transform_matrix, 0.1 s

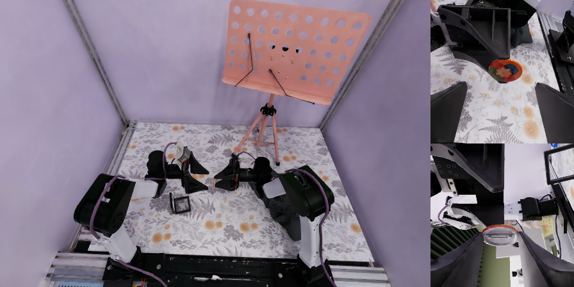R 300 18 158, 0 100 0, -28 0 -96, 42. L 297 63 171, 4 -100 -1, -96 -4 28, 79. Camera -105 18 875, 64 2 -77, 4 -100 1
right matrix: 0.960 -0.279 0.002 0.300 -0.002 -0.002 1.000 0.018 -0.279 -0.960 -0.003 0.158; gripper: 0.042
left matrix: 0.283 -0.958 0.037 0.297 0.005 -0.037 -0.999 0.063 0.959 0.283 -0.006 0.171; gripper: 0.079

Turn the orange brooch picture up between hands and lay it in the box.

right matrix: 0.960 -0.280 0.002 0.300 -0.003 -0.003 1.000 0.018 -0.280 -0.960 -0.003 0.158; gripper: 0.000
left matrix: 0.289 -0.956 0.057 0.302 0.010 -0.056 -0.998 0.050 0.957 0.289 -0.006 0.170; gripper: 0.078
